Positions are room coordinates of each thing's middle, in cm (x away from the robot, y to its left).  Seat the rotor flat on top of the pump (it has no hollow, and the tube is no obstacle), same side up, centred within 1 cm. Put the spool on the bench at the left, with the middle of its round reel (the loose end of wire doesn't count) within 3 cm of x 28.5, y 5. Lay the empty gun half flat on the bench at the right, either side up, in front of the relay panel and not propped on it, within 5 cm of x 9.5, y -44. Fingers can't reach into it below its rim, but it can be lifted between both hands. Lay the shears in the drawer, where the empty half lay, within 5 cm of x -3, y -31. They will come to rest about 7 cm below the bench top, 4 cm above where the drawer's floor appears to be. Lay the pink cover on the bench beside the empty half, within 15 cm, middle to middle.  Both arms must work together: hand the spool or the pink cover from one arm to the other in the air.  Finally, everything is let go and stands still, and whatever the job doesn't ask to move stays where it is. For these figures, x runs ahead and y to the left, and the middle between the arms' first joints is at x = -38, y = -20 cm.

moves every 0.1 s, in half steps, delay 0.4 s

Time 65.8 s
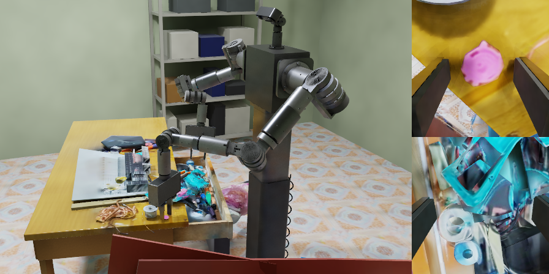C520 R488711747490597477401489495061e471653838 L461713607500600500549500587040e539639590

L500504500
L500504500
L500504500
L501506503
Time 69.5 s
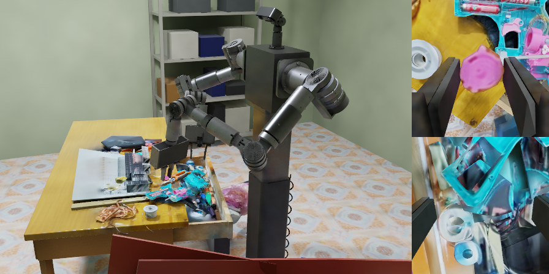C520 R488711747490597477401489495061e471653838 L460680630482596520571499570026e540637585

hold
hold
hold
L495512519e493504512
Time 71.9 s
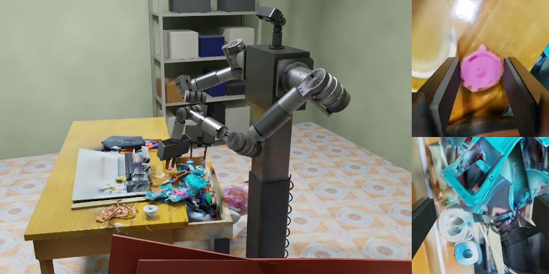C520 R488711747490597477401489495061e471653838 L456709710478594526576499565026e530646636

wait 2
L500502500
L500502500
L503504499e515522516
L502506501e520526522
L505506508
L503504503
L502506501
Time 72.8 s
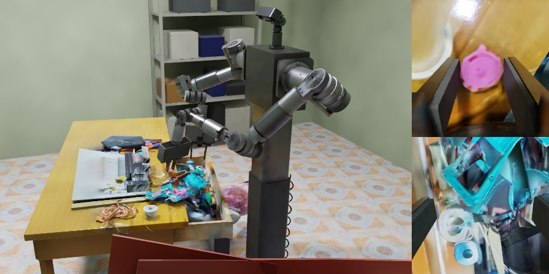C520 R488711747490597477401489495061e471653838 L456711710478594526576500565026e531648637

L502504501e510512512
L500504500e512514513
L502506505
L502506501
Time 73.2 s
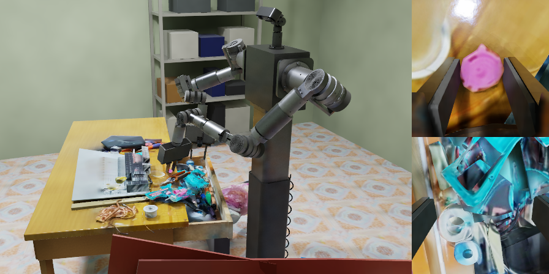C520 R488711747490597477401489495061e471653838 L457712710478594526576500565026e534651639

L500500500
L500500500
hold
L501500498
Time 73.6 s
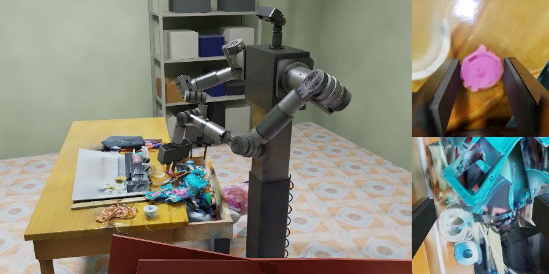C520 R488711747490597477401489495061e471653838 L456713710478594526576500565026e535652641

hold
L500498500
hold
L500498500500500500514
L500500500500500500512
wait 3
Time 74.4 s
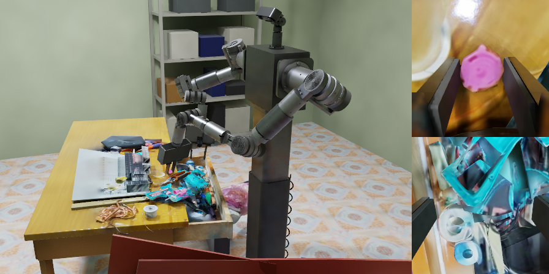C520 R488711747490597477401489495061e471653838 L456713710478594526576500565030e535652641

hold
L505482498499502502500
L508464496501506503500
L513464494504514508524
L517472487502520511524
L512488490501512504506
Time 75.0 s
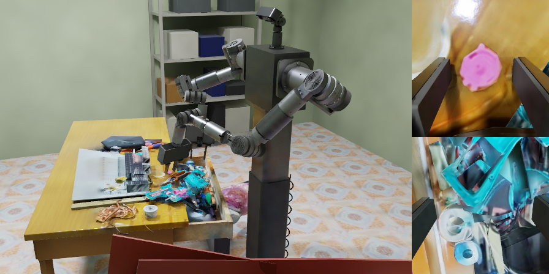C520 R488711747490597477401489495061e471653838 L457712710478594526577500564038e535652640

L502500494
Le504506508
Le506508506
hold
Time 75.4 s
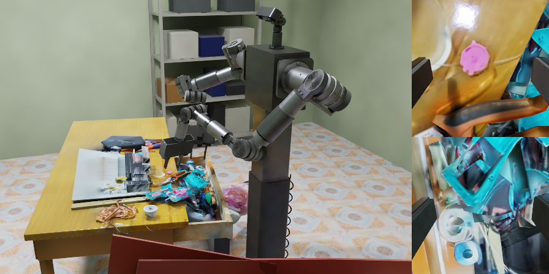C520 R488711747490597477401489495061e471653838 L459705709476592530583503556062e536654636

hold
hold
L504500501502502501500e504506499
L511498504501508503500e512514502
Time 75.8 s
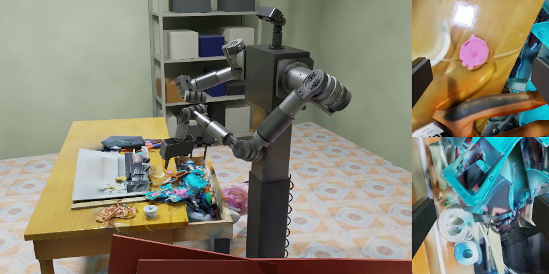C520 R488711747490597477401489495061e471653838 L460705709477593530583503556062e536654636

L521496508503516503500e521524508
L528494512507520505500e532534512
L535492510506524506500e541542515
L541494504507526509500e550546520
L543494499509526512500e558550521
